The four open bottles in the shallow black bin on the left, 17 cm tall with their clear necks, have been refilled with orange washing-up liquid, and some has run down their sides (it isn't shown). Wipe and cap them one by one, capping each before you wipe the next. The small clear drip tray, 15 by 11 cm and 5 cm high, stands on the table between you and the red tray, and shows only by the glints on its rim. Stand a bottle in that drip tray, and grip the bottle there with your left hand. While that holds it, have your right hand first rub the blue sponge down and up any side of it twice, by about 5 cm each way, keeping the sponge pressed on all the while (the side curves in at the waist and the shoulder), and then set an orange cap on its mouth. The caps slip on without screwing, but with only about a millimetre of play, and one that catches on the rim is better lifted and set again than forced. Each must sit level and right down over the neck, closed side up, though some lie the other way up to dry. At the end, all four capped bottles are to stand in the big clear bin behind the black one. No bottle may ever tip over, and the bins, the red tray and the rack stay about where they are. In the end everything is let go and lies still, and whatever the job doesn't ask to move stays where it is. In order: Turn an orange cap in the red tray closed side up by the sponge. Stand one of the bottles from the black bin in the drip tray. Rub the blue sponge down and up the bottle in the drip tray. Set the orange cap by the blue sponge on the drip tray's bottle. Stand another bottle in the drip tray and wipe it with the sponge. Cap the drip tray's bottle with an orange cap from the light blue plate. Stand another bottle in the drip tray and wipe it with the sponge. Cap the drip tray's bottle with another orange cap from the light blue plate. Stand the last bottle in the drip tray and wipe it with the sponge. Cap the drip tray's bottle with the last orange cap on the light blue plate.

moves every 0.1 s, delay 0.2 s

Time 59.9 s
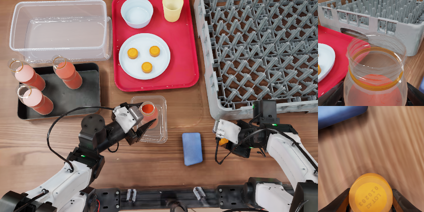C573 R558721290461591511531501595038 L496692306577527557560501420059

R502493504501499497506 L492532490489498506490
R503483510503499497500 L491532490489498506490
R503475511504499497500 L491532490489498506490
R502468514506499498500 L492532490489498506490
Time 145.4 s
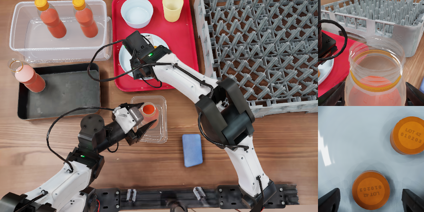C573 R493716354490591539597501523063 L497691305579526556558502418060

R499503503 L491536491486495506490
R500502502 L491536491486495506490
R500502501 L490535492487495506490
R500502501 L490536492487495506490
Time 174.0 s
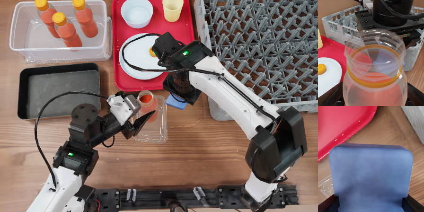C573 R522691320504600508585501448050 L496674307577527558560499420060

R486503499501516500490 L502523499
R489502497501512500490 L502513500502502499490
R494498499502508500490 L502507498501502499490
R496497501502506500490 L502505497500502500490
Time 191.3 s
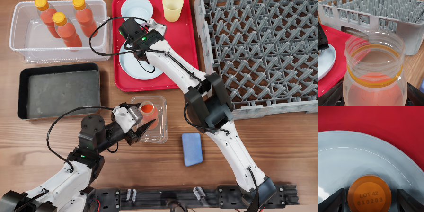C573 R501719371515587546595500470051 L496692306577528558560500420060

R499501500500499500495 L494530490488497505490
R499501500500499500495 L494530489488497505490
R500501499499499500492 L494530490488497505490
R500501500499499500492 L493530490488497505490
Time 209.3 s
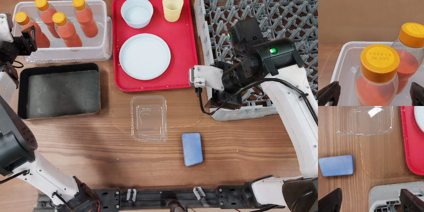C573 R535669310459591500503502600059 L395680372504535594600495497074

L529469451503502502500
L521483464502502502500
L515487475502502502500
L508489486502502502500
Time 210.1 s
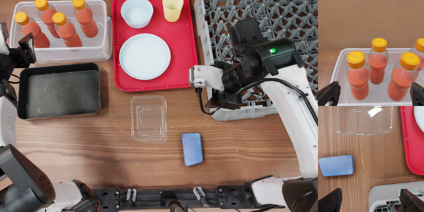C573 R535669310459591500503502600059 L405664354504532595600496497074

L502488496503502503500
L502487496503502503500
L502487496503502503500
L502487496503501503500
L501487496503501503500
L501487496503501503500
L501488497503501503500
L501488497503501503500
L501488496503501503500
L501488496503501503500
L501488497503501503500
L501487497503501503500
L501488497503501503500
L501487497503501503500
L501487497503501503500
L501487497503501503500
L501487497503501503500
L501487497503501503500
L501489497503501502500
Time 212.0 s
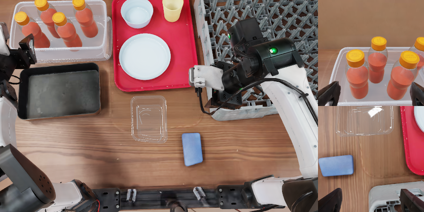C573 R535669310459591500503502600059 L405664354504532595600496497074

L501493498
L501497499
hold
hold
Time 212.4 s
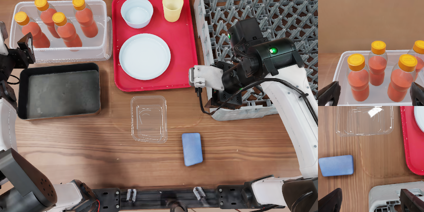C573 R535669310459591500503502600059 L405661353504530595600498497074

hold
hold
hold
hold
hold
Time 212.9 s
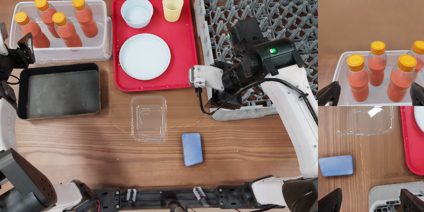C573 R535669310459591500503502600059 L405661353504529595600498496074

hold
hold
hold
hold
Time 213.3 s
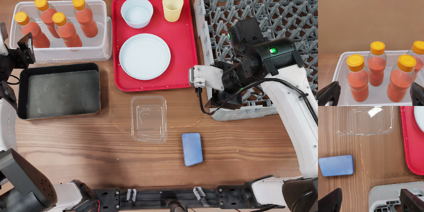C573 R535669310459591500503502600059 L406661353505529595600498496074

hold
hold
hold
hold
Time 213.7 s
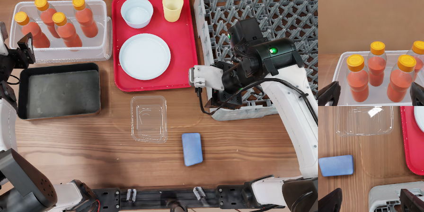C573 R535669310459591500503502600059 L406661353504529595600498496074

done
